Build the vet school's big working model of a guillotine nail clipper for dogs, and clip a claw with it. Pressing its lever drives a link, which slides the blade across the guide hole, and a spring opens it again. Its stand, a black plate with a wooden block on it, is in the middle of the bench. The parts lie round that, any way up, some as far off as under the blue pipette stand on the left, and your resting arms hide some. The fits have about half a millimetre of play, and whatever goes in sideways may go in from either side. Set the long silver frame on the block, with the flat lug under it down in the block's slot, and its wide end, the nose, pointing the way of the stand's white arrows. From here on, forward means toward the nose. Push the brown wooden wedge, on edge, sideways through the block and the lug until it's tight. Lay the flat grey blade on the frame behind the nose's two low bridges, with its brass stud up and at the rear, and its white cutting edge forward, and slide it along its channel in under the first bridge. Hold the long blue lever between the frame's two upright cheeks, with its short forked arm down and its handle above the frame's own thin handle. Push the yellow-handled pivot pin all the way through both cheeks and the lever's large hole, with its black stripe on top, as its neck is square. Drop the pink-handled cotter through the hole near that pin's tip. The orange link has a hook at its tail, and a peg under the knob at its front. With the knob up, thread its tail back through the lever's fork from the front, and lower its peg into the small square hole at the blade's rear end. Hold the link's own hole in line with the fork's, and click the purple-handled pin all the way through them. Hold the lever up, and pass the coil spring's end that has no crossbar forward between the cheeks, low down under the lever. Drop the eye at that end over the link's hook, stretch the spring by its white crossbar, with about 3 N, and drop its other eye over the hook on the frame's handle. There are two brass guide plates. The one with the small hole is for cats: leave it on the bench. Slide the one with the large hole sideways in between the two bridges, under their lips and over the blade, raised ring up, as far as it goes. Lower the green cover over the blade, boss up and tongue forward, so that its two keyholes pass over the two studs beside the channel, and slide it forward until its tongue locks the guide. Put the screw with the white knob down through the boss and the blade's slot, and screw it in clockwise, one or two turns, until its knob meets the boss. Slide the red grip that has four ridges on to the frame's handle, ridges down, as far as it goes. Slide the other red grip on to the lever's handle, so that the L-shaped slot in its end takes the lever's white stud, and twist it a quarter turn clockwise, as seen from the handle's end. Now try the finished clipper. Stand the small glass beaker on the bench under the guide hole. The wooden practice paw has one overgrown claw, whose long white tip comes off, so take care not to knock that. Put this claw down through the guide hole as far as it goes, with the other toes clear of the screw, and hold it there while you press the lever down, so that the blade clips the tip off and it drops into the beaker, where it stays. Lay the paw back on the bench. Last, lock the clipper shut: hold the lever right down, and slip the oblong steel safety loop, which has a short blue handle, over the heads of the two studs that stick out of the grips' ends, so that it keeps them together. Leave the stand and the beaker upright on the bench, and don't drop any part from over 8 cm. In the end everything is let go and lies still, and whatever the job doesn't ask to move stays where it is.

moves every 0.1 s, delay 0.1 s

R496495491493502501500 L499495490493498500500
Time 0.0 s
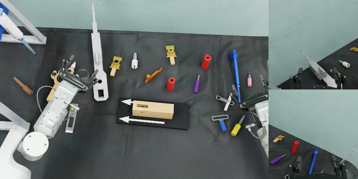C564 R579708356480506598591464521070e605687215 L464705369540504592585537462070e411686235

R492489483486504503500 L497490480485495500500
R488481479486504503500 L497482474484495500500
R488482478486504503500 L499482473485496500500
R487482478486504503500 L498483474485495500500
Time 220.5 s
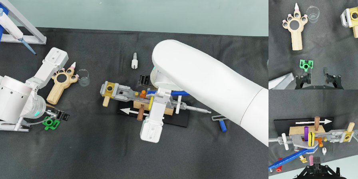C564 R511701348489595530403484515000e576623276 L445716337513595530590502457030e393635256

L476512496498503502500
L482510497498502501500
L487508497
L491508498499501501500
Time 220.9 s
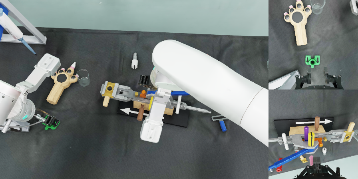C564 R511701348489595530403484516000e576623276 L437720336512596527588502452030e392634255

L494509498
L497509498
L497509499498501500500e503494505
L498506499e503493505
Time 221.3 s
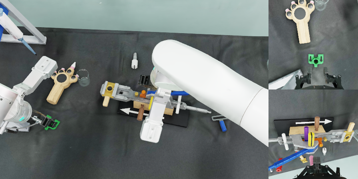C564 R511701348489595530403484516000e576623276 L435724335512596526587502452030e392634254

L497503501
L498505501
L498506500
L499504499
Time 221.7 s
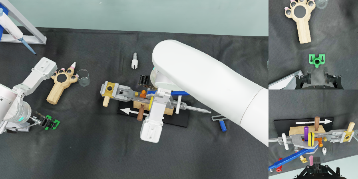C564 R511701348489595530403484516000e576623276 L434725336512596525587502451030e393632256

L500502499
L501501499
L501501499
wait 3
L500501499500500500479
L500501500500500500479
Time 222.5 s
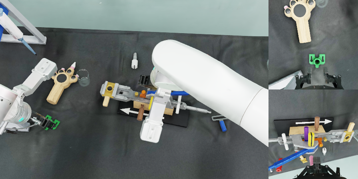C564 R511701348489595530403484516000e576623276 L434726335512596525587502451026e393633256

L500500500500500500487
hold
hold
hold
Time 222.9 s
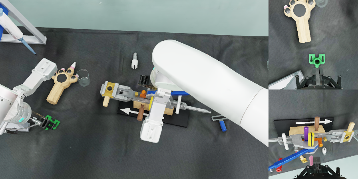C564 R511701348489595530403484516000e576623276 L434726335512596525587502451008e393633256

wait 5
L500500500500500500520
L500500500500500500520
L500500500500500500513
hold
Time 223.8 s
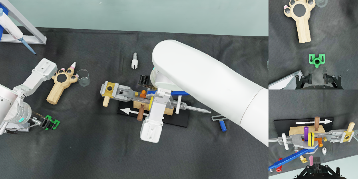C564 R511701348489595530403484516000e576623276 L434726335512596525587502451026e393633256

hold
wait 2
L501508502
L503515503
L503518502499501500500
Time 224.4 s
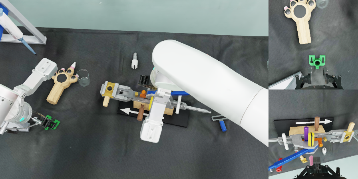C564 R511701348489595530403484516000e576623276 L434728336512596525587502451027e393633256

L501512501
L500510501
L501510501
L501510501
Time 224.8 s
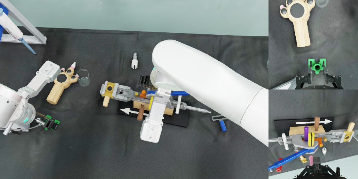C564 R511701348489595530403484516000e576623276 L435732337512596525587502450027e395635259

L501509501
L500506500
L500506500
L501507501e504498505
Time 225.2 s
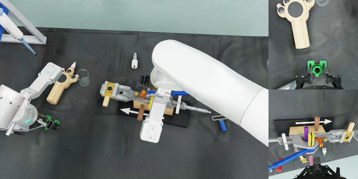C564 R511701348489595530403484516000e576623276 L435735338512596524587501450027e396636260

L501507500e504498505
L500503501
hold
hold
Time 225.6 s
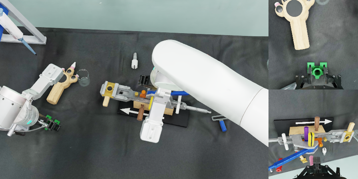C564 R511701348489595530403484516000e576623276 L436737338512596524587502450027e397635261

hold
hold
L500500500500500499481
L500500500500500499481
L498500500500500500488
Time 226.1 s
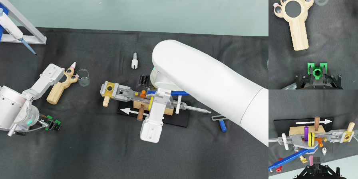C564 R511701348489595530403484516000e576623276 L436737338513596524587501450021e397635261

L499500500500500500488
L499500500500500500488
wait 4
R505496503498505505529 L500490500
R511491506495510510529 L500481500
R516489510495514512522 L509475504500505500490
R517489511496515512505 L516473507500511500490
